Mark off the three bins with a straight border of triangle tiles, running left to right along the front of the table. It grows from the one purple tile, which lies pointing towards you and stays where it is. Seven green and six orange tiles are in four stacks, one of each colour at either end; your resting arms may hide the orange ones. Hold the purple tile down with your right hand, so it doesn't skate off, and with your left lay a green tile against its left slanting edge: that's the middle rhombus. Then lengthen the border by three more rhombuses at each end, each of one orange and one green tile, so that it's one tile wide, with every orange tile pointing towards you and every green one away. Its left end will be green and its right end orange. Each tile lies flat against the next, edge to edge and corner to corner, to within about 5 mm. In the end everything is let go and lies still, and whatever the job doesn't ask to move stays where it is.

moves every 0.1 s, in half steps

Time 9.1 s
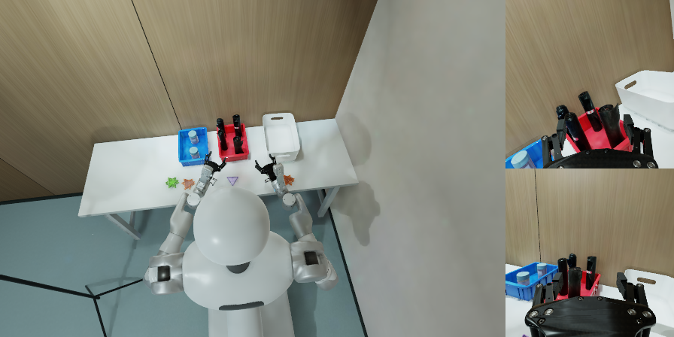C559 R512786438457496590410505458071e570796305 L456781439537492592591523465072e404792303

R498502500494500502460 L496504500494498500500
R498504500486500501460 L492506498486494499500
R494502500478502503460 L482510495478490499500
R492502502472502505460 L474516491472488499500
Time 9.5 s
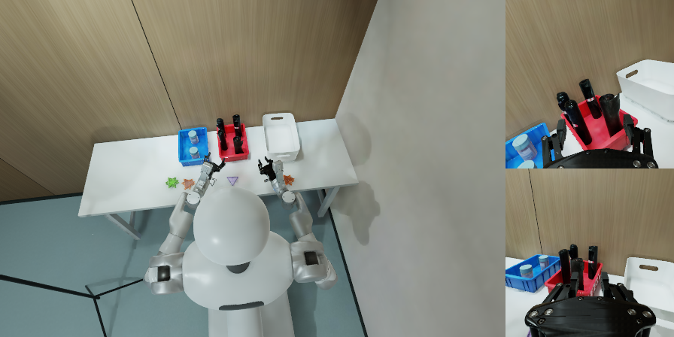C559 R511789438458508590409498458022e569796306 L453784439532504595593518468072e404792302

R486504501472502505471 L467522488470486498500
R486506501472502503487 L463524486470486500500
R482508499470502504500 L461526486470488500500
R484504501472502505500 L459526488472488499500
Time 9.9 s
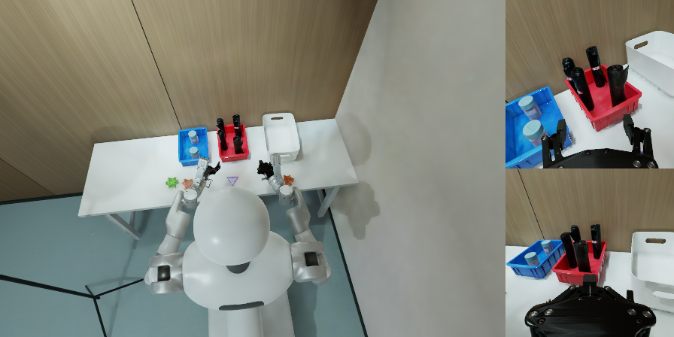C559 R508793438459529586409486461000e565797310 L445790436523526594596511473072e404792302

R484504503472502505500 L458526490472486499500
R484506503470502504500 L461524488470486498500
R482506503472502507500 L462518490470486498500
R484508503472502505500 L460520490472486499500
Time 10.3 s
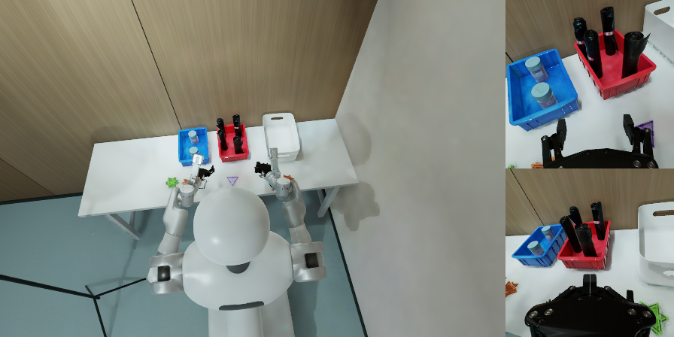C559 R504796437459547578409476466000e556797317 L437797433514548587598506482072e406792304

R484512503470502504500 L462520490472486499500
R484508503470502506500 L462522490470486498500
R490502503482502505500e488490531 L478508499484492497500
R490500503486502503500e508488530 L480508499488494497500e495492520
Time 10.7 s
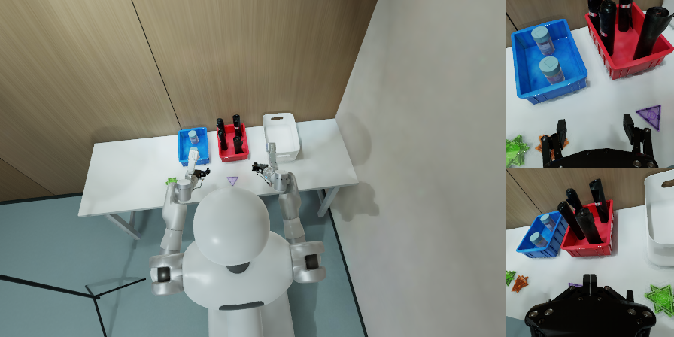C559 R501798437458559569410467473000e549796324 L431801431508562578599502489072e409792309

R498512502482500499500 L476518493482492499500e469480522
R490506503484500501500 L472514495482492501500
R498504504490500497500 L480506499490496503500
R498504502490500499500e521486525 L482506499490496503500
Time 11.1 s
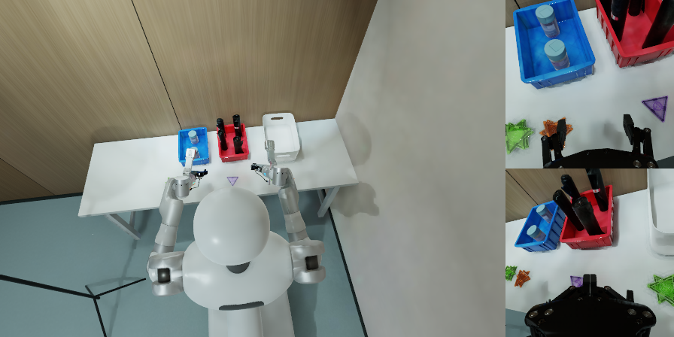C559 R500800437457565562410463477000e551793330 L427803430505570571600500493072e403788313

R500506502486502501500 L488510495486494501500
R500506504486502499500 L480506499486494501500
R494502502488500501500e511484527 L486506499488496501500e473472523
R496500502490500499500e519486523 L484504501492496504500
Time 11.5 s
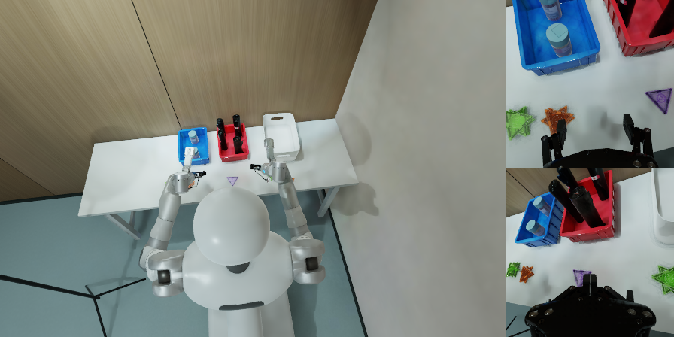C559 R499801437457571555410460481000e552791335 L424805429502576565600500497072e397783317

R504502504490500497500 L488504499490496501500
R500502502490500499500 L492508498488494499500e487480519
R498500502494500502500 L492502502494496502500
Re516494507 L494498502
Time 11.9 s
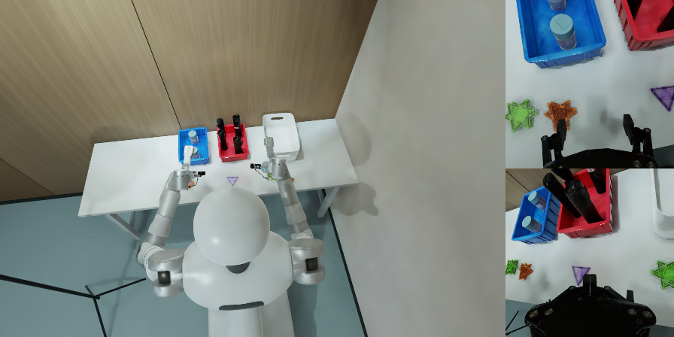C559 R498801437457574551410459483000e552789338 L423806429500580560600500499072e396781320

Re518496503
R504502502
hold
hold
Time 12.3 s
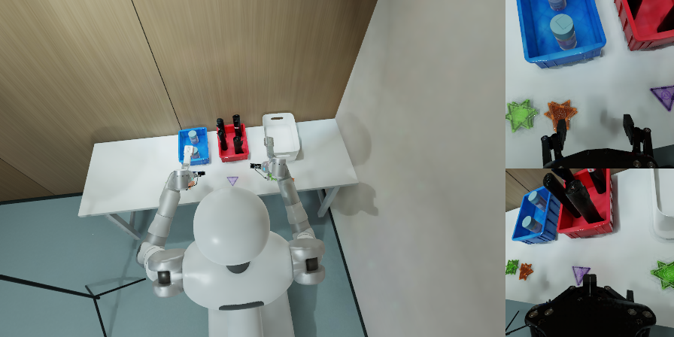C559 R499801437457574551410459483000e554789338 L423806429500580560600500499072e395780320

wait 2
R494506502 L490508503498498500500
R490514501498502500500 L480514505498494500500
R480530505496502500500e524490509 L460526508496492500500e466474500
R468540506e529484516 L447538511496490498500e454464500
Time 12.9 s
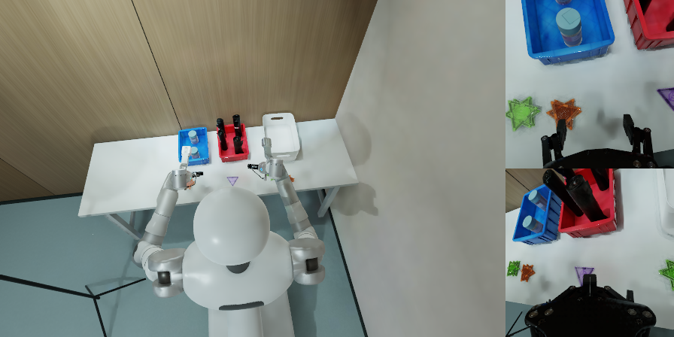C559 R495805438456574551411458485000e555788339 L418810430499581558600498504072e392778320

R482538505496498498500 L443530509496490502500
R474540505 L449530509496492502500
R465548510496500498500 L447536513496492500500e472470505
R456554506e501486520 L439540511496490500500e468464506
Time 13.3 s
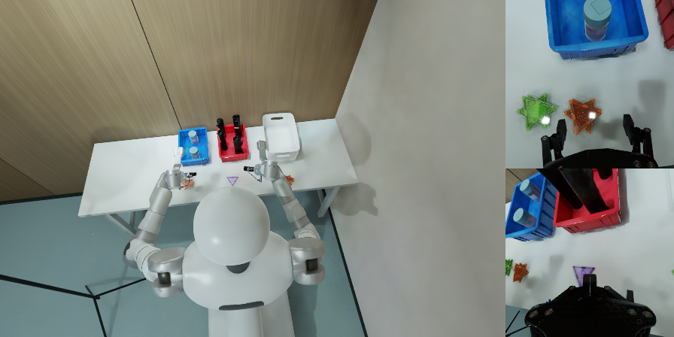C559 R488814439456576549411458486000e555786341 L407817432496583556599498510072e387773321

R456550508496500500500e503484522 L435536513496490502500
R465554510 L437540513494492502500
R461552510496500500500 L439538513496492502500
R456554508 L439538513496490500500
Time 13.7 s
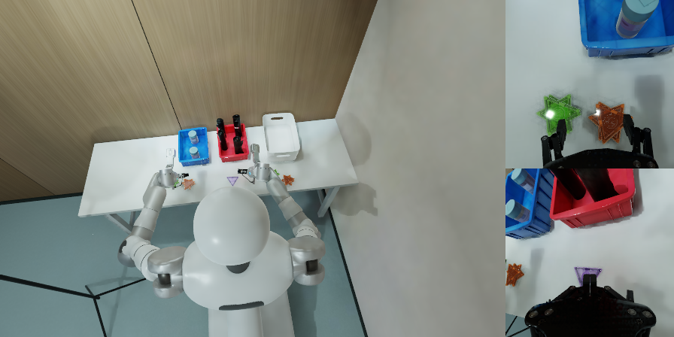C559 R480825441457577547410457487000e553784345 L394825435492585552599499516072e384769322

R458552508496500500500 L445538511496490500500e493478516
R462546506 L451530511496492500500e493478518
R474528505 L466518506
R480522503496500500500 L478510505498496502500
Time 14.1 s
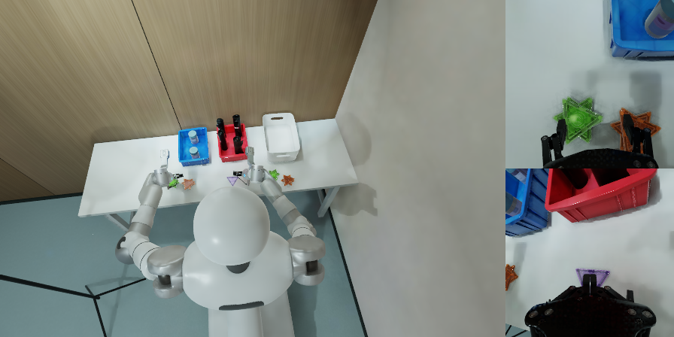C559 R474834443457578545410457488000e548783347 L386831436490586550598499521072e384766325

R480522505 L488510503
R480520505 L492508506500498500500
R484518501 L494506504
R488514501498500500500e497488512 L494504504500498500500
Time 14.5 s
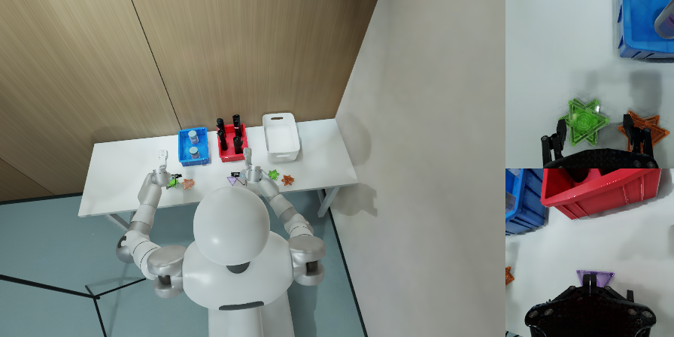C559 R471838443456578544411457489000e545781349 L384832437489587549597500522072e384766326

R488512501e499486514 L496504504
R494510506 L498506504e496488506
R494512504 L498510502e496488506
R490510501498500500500 L492512502
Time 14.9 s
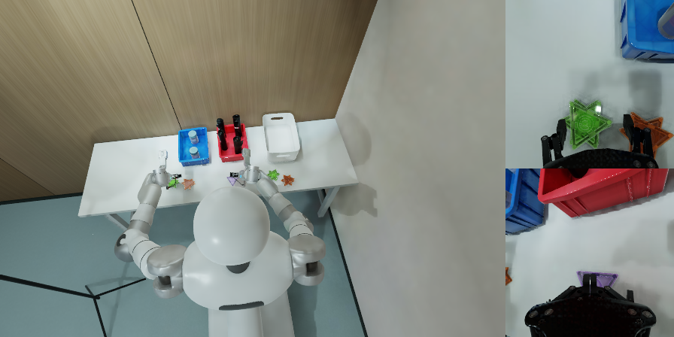C559 R469840444457579544410457489000e544779351 L383834437489587549597499523072e384764327

R492506500 L496508502
R496502500 L502502500
L504500502
hold
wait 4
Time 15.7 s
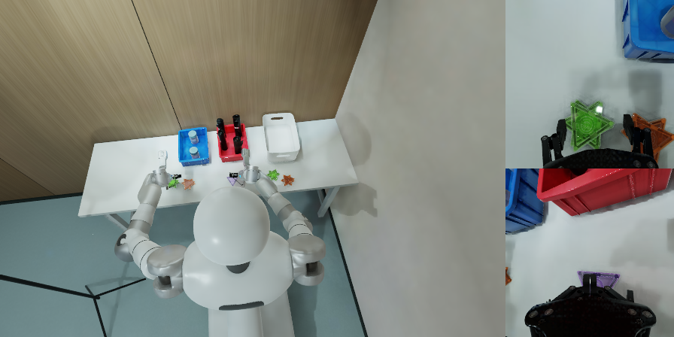C559 R468840444457579543411457489000e543779351 L383835437489587549597500523072e384765327

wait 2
L498524498
L498546496
L498542492
L498526492
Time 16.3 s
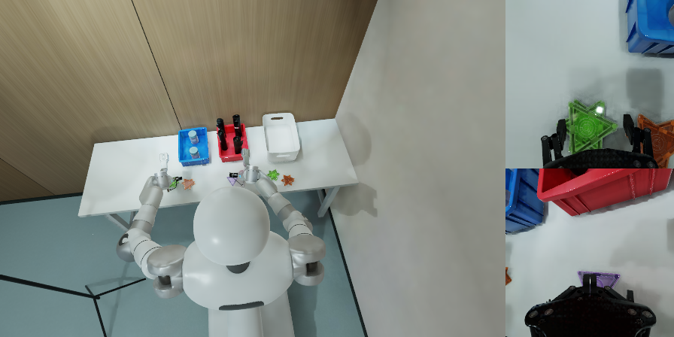C559 R468840444457579543411457489000e543779351 L382841437489586549597500523072e385766327

L498510496498500500484
L500506498498500500484
L502502500500500500489
hold
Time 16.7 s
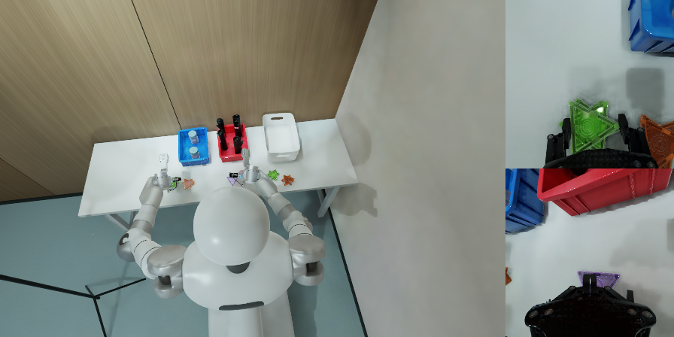C559 R468840444457579543411457489000e543779351 L382842437489587549597500523060e385766327

hold
hold
R500508502 L502494498500500500506
R500514504 L500488498
R502516502e506492508 L510484499500506500500
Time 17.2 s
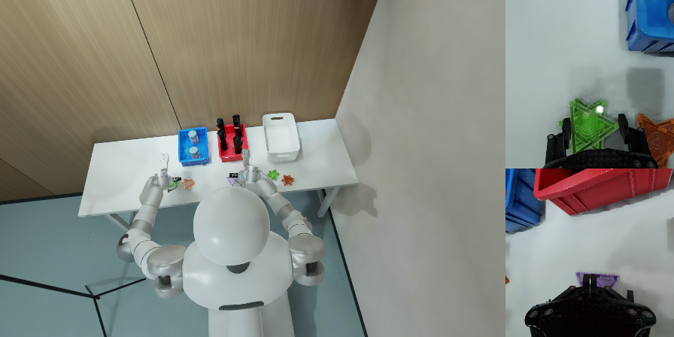C559 R468842444456579543411456489000e543779351 L383841436489587549598500522060e385766327

R502516500e506492508 L520482499500510498500
R510514501 L544486500500516498500
R510512497 L562488501500518498500
R508510496 L552490503500514498500
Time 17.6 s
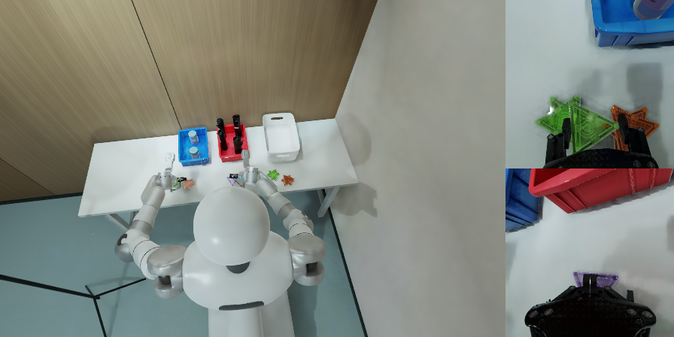C559 R468844444456579543411457489000e543778352 L392839436496587549599498512060e384765327

R508510496 L554494501500514498500
R508508496 L564496501500516500500
R508510496 L570496502502516498500
R506510496 L570496502502516498500
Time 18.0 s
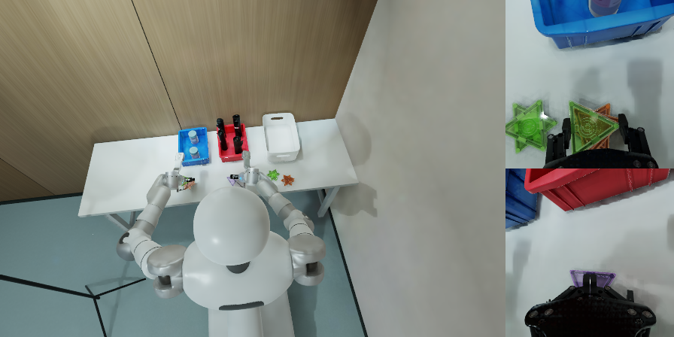C559 R469845444456579543411456489000e544778352 L405838436502587550600497501060e386766328

R508510496 L570498500500518498500
R510510495 L570498498500518498500
R508508496e512496505 L566494501500516500500
R504504498e510494507 L570496500500516498500
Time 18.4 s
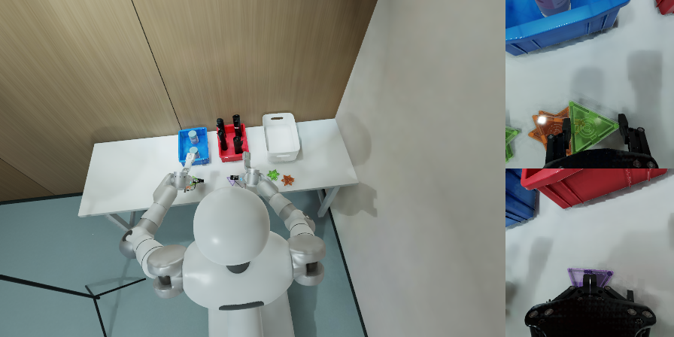C559 R469846443456579543411456489000e545778352 L419839435509587548599496489060e388767329

R506504500 L570494502500516498500
R506504500 L568496502500516498500
R506504500 L572494502502518498500
R506502500 L568496502502516498500e511490521
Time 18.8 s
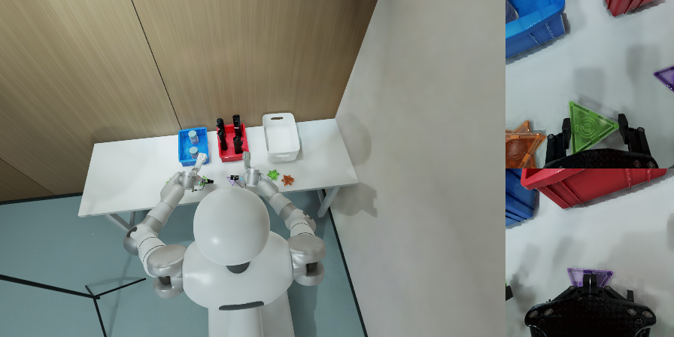C559 R470846443456579543411456489000e545778352 L433839435516587547597495477060e392767333

R504502500 L568494502500516498500e515488523
L570494504500518498500
L566496503502516498500
L558500501502514500500
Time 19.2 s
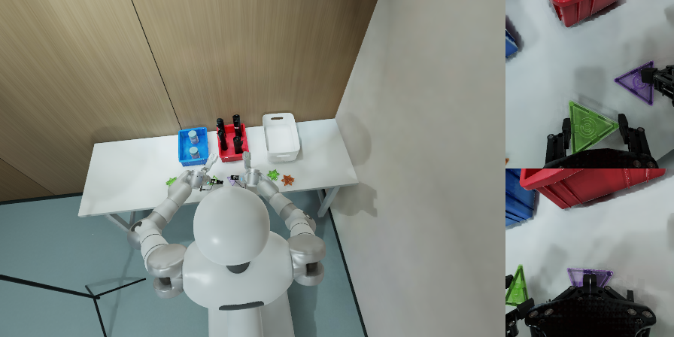C559 R470846443456579543411456489000e546778352 L448839434523587545594493466060e395766337

L552502501500512500500
L546500502500510498500
L536500504500510500500
Re508492506 L522500505500506500500
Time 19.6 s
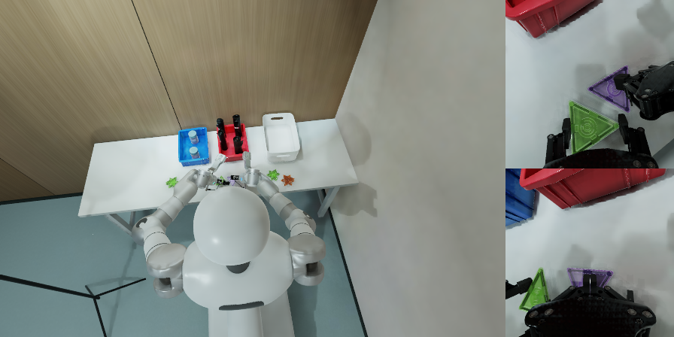C559 R470846443456579543411456490000e546778352 L456840434527587542591492459060e399766339

Re508492506 L518500505502506500500
L514504503502506500500
L514504503
L510504505500504500500e503486512
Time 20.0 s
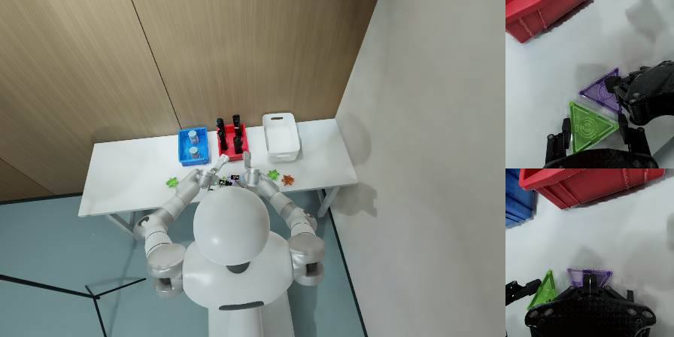C559 R470846443457579543410457489000e546777353 L460841434529587541589492455060e401766341

L506502504e499486510
L500502506
L502508504
L504510502
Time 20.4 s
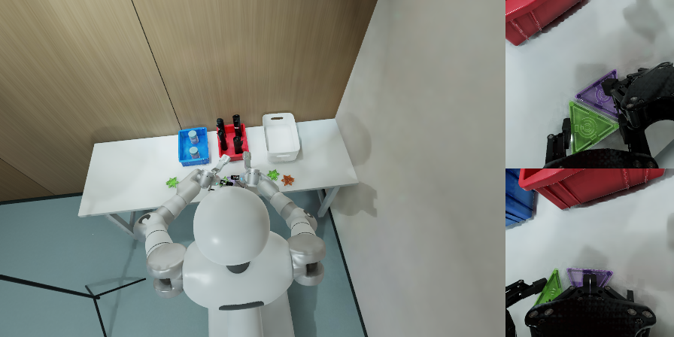C559 R470846443457579543411457489000e546777353 L461842434529587541589492454060e401765342

L500506502
hold
hold
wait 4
R502504496
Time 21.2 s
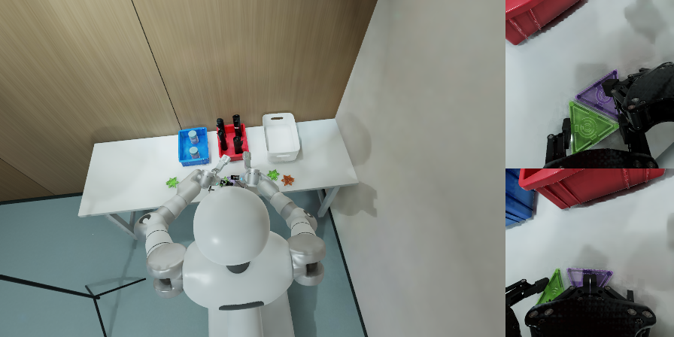C559 R470846443456579543411457489000e547777353 L461843434529587541589492454060e402765342

R504508496
R504508496
R504508496
R504508496
R504508496
R504508496
R504508496
R504508496
R504508496
R504506496
R504506496
R504508496
R504508498
R504508498
R504508498 L504508498500500498500
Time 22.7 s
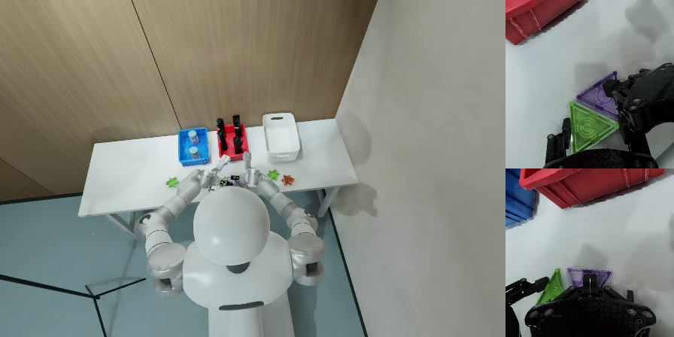C559 R470847443456578543411456489000e547777353 L461843435529586541589492454060e402765342

R504506498 L508514494498500496500
R504506498 L508516492
R504508498 L506512496
R504508498 L504506498500500500514
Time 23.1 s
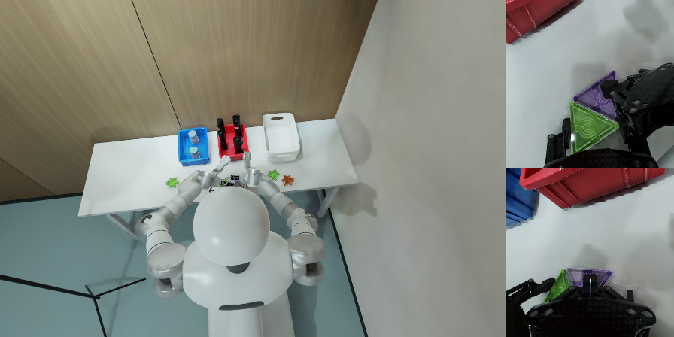C559 R470846443456578543411456489000e547777353 L462845434530586541589491455061e403765342

R504506498 L502504496500500500513
R504508496 L502502498500500500509
R504508496
R504508498
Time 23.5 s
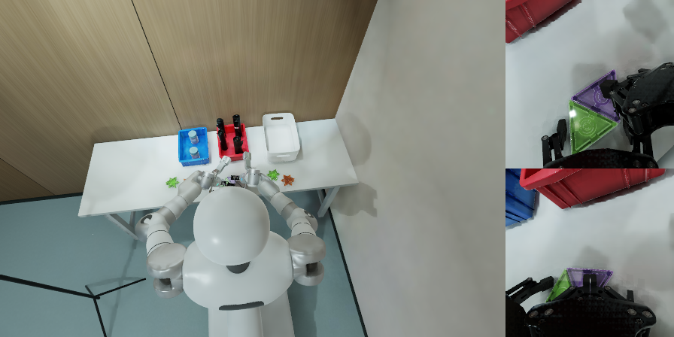C559 R470846443456578543411456489000e547777353 L462845434530586541589491455071e402765342

R504508498
R504508496
R504508496 L498494498
R504508496 L496486498
R504508498 L466466500500502502500
R504506498 L438448505500504502500
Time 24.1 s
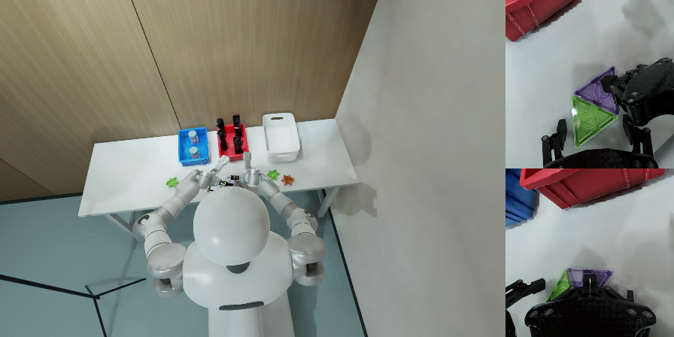C559 R470846443456578544411456489000e547777353 L458841433530587540588491453071e399764341

R504508496 L421454510502506504500
R504508496 L421470510502508504500
R504506496 L428480504500506504500
R504508498 L425486508500506506500
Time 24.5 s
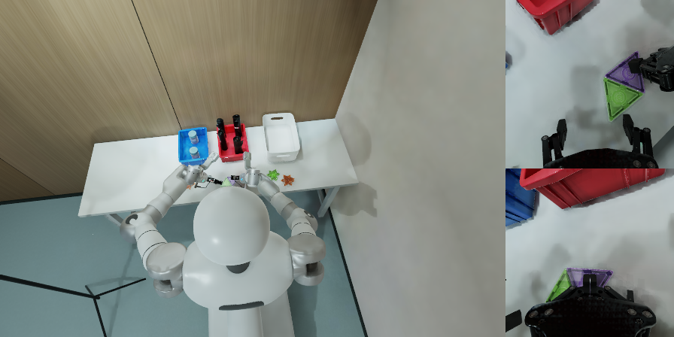C559 R470846443456578544411456489000e547777353 L444835434531587538585493448071e391757340

R504508498 L423492508500508506500
R504508496 L433494509502506504500
R504506496 L434496507502504504500
R504506498 L428498504500506504500
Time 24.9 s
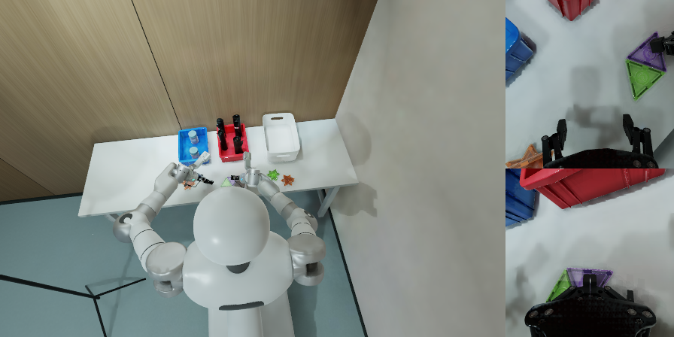C559 R470846443456578544411456489000e547777353 L431835435531588537582495443071e387752339

R504508498 L432498506500506504500
R504508498 L433496509500506506500
R504508496 L430496506500506506500
R504508496 L434496507502504504500
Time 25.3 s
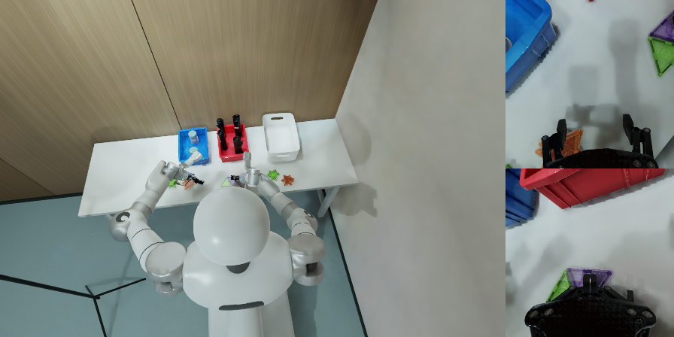C559 R470846443456578544411456489000e547777353 L419835436530589535579497439071e385749339

R504508498 L440498505502504504500
R504508498 L448498505500506504500
R504508496 L454496506
R504508496 L464496506500504502500
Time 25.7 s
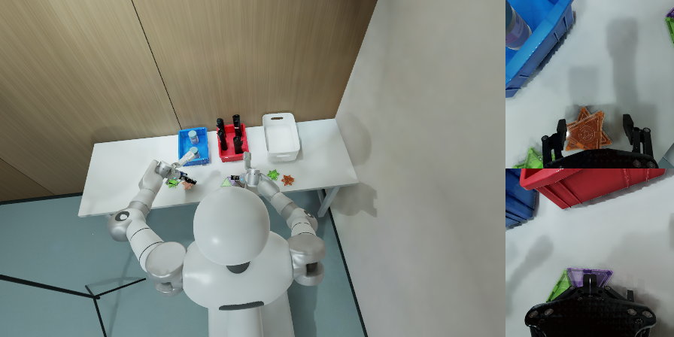C559 R470846443456578544411456489000e547777353 L409835436530589534577498436071e385747340

R504508496 L476498503
R504506498 L478496505500502502500
R504506498 L482496503
R504508496 L482496503502502502500
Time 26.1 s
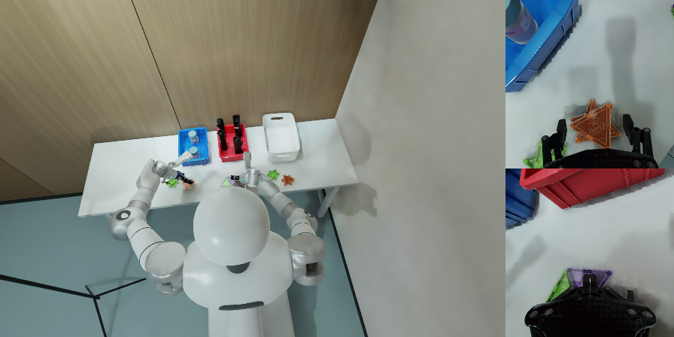C559 R470846443456578544411456489000e547777353 L405835436530590533576499435071e386746341

R504508496 L486498501
R504508498 L488504501
R504508498 L490508501
R504508496 L496512500
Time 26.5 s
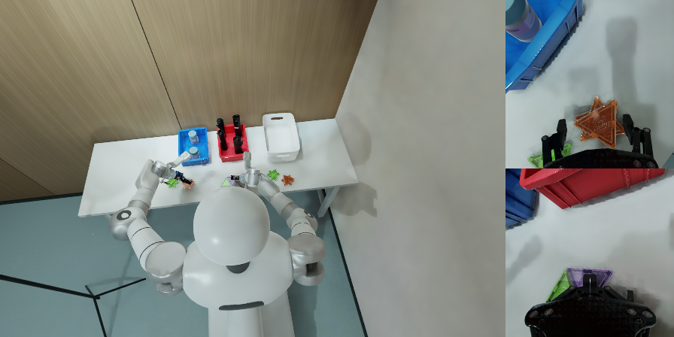C559 R470846443456578544411456489000e547777353 L403836437529589534575500434071e386747341

R504508496 L498510500
R504508496 L498504500
R504508498
R504508498
R504506496
R506508496
R504508496
R504508498
R504508498
R504508496
R506508496
R504506498
R504508498
R504508496 L500520498500502502500
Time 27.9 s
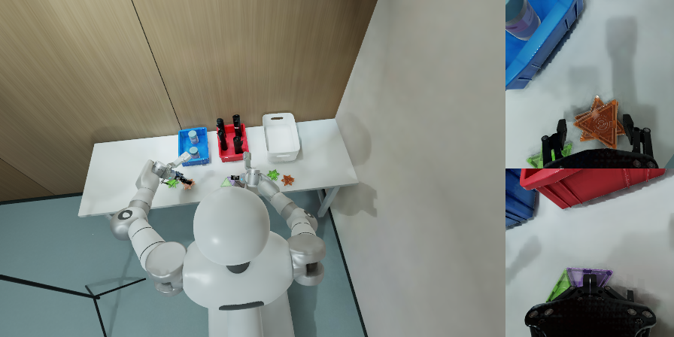C559 R470846443456578544411456489000e547777353 L403837437529590533575500434071e387748341

R506508496 L500542498
R504508498 L504540494
R504508498 L502526494
R504508496 L500512498500500500484
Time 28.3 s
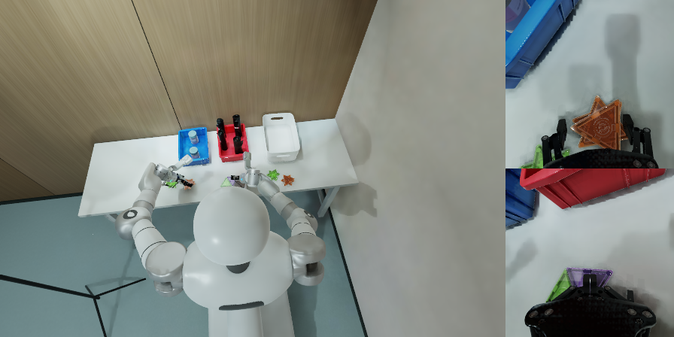C559 R470846443456578544411456489000e547777353 L403843436529590533575500434069e390750342

R506508496 L502506500498500500484
R504508498 L502502500500500500490
R504508498
R504508496
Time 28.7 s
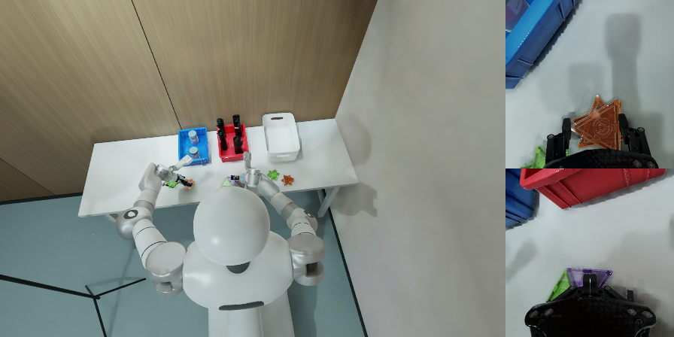C559 R470846443456578544411456489000e547777353 L403843436529590533575501433060e390750342

R506508496
R498496502 L502494498498500498506
R490484507 L502486498
R492470508 L506480504500498500500
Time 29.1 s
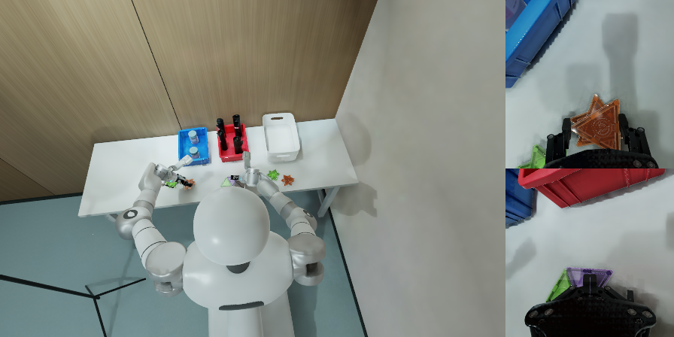C559 R470846443457580542410457490000e546777353 L403843436529590532575499434060e390750342

R492458506 L514476507502496500500
R506450508502500498540 L536478508500492498500
R519450511500500494540 L550482511500488496500
R541458516501500490540 L561488511500488496500
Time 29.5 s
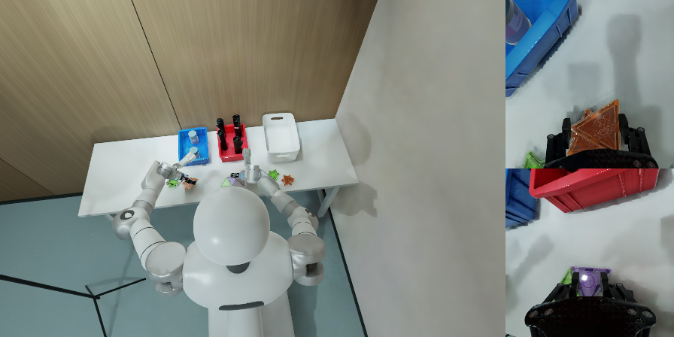C559 R473840443461582541408461490034e549776354 L410839437528590534579499439060e388749342

R559466517501500486540 L562494507498490496500
R551476515503502490531 L548498505498494498500
R549480517502502492518 L544498506500494498500
R559486513501500488506 L546498506500492498500
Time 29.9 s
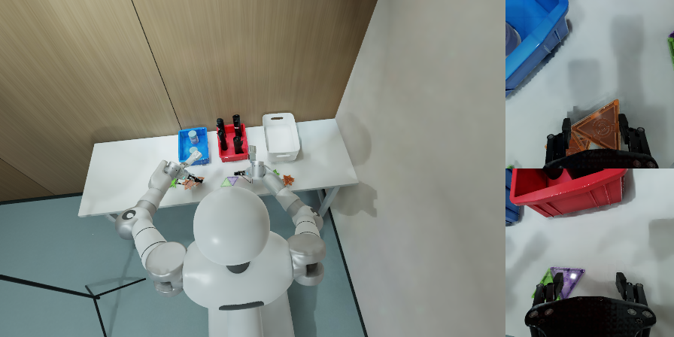C559 R485837444469586540405470490070e554774355 L419839439526590535583497445060e390751342

R565486515501500488500 L552498505500494496500
R561484515501500488500 L552498505498494496500
R567486516501502488500 L550500505498492498500
R561486515501502488500 L550498507500492498500
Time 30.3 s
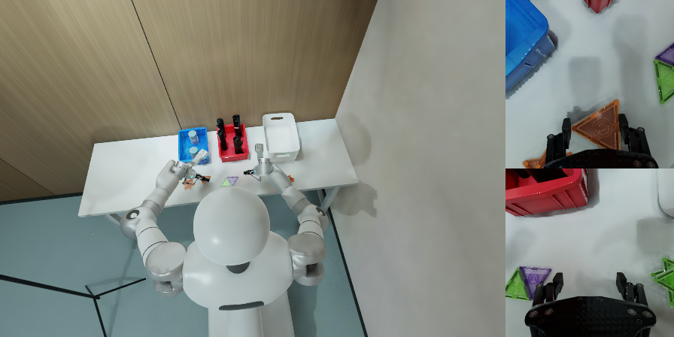C559 R499837446478589539402480491071e559772355 L429839440525590536586496450060e393753344

R563488515501502488500 L550500505498492496500
R565488517501500488500 L552500505498492496500
R565488515501500488500 L550500507500494498500
R559488515501500488500 L546502504500494498500
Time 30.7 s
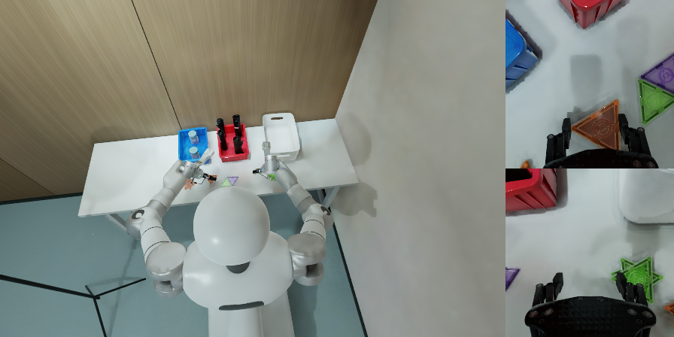C559 R513837447486592537401489491071e563770356 L438839441524590537589494455060e398756345

R553490513501500488500 L540502504498494498500
R545490514501502490500 L534502502498494498500
R535492512502502492500 L526502503
R525490511e518480507 L520502501500496498500
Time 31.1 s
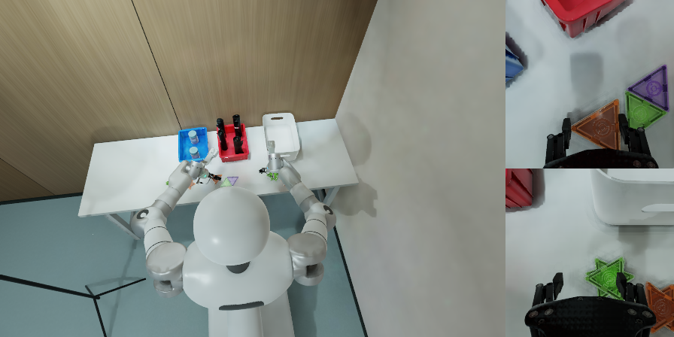C559 R521837448493593537400496491071e566769356 L444840442524590537591493458060e401758346

R520490509502500496500e516478509 L516502501
R517486511502500494500 L514504501498496498500
R512490509500500496500 L514504501
R512492507500500496500 L510504503
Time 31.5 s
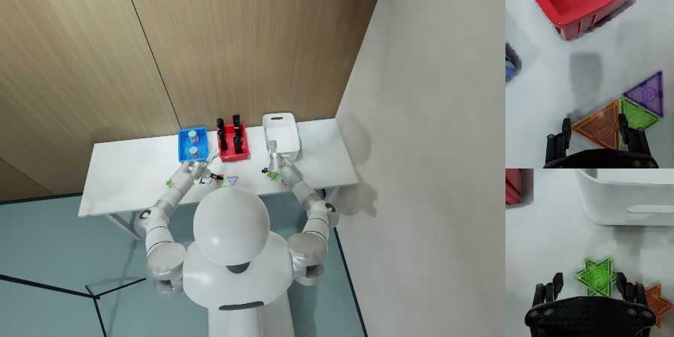C559 R525837449496593536400500491071e568766357 L446841442524590537591492460060e403759346

R508496508 L508508500
R504502508 L506510500
R502504508e506488506 L504512500
R500498506e506488506 L502508502
